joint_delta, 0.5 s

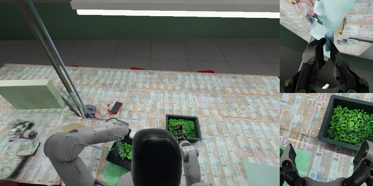R joints -89 -80 92 -127 -77 -4 64, 459 -236 234, 82 14 -56, 16 -99 0, 121. L joints -71 -68 60 -120 11 -29 -57, 415 262 378, 41 43 -81, -90 34 -27, 8. Camera -62 32 1298, 67 1 -74, 1 -100 -1

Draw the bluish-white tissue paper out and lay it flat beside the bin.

L518566567491609515473492
